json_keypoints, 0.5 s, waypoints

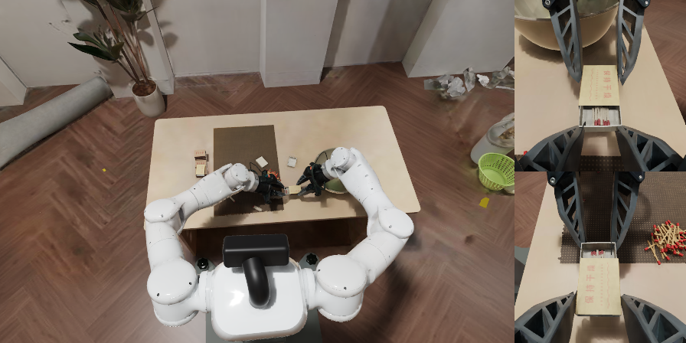R 458 -186 68, -4 61 -79, 100 3 -3, 37. L 454 -117 63, 4 -78 -62, -100 -5 0, 26. Camera -118 -1 1262, 49 -1 -87, -3 -100 -1
{"right": {"points": [462.8, -258.7, 162.9, 429.5, -186.6, 68.5, 486.0, -184.7, 67.0]}, "left": {"points": [448.6, -23.0, 138.4, 430.5, -117.8, 63.5, 476.6, -115.3, 63.5]}}

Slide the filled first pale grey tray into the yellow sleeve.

{"right": {"points": [462.8, -258.7, 162.6, 430.4, -186.6, 68.3, 485.0, -184.7, 66.8]}, "left": {"points": [449.1, -38.6, 140.1, 431.8, -133.5, 65.3, 476.4, -131.1, 65.3]}}
